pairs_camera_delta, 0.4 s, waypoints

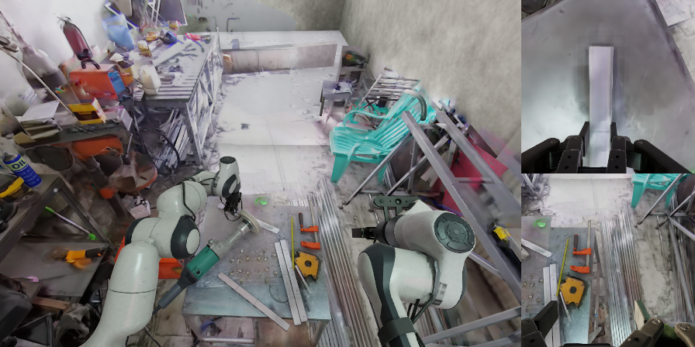R 341 185 784, 3 23 97, 100 1 -3, 88. L -139 196 1341, 1 72 69, 47 -62 63, 27. Camera 1107, -2 -70 -71

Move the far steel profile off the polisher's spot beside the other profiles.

L: position x=+8 y=-101 z=-65 rotation rx=-0.1 ry=+0.3 rz=+0.4 grip=-26
